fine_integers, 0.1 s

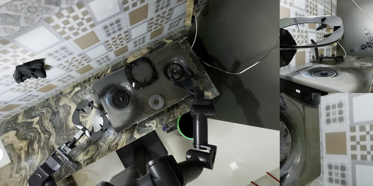R 389 -631 214, 91 -4 -41, -6 -100 -4, 103. L 339 89 293, 36 -93 -6, -2 5 -100, 7. Camera 290 -283 1146, 9 -5 -100, -50 -87 -1
38941,-63086,21391,26334,-1087,17081,10275,33934,8861,29324,-3950,20797,-19651,699

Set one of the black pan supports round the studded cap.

44281,-60780,23517,26887,-1913,16672,10300,33935,8861,29322,-3957,20801,-19637,0
